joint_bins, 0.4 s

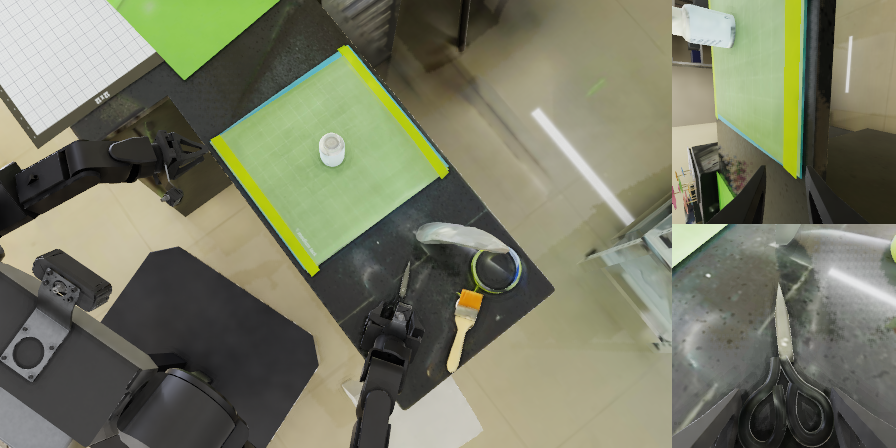R joints 24 61 9 -108 -54 -6 21, 323 -383 16, 71 19 -68, 25 -97 -1, 61. L joints 4 -30 -23 117 -47 -49 -5, 377 121 42, 65 -52 -55, -54 19 -82, 27. Camera 210 -319 1288, 15 10 -98, 54 -84 0

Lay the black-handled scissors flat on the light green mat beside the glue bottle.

143 137 115 116 122 122 129 116 128 128 128 128 128 128 128 71
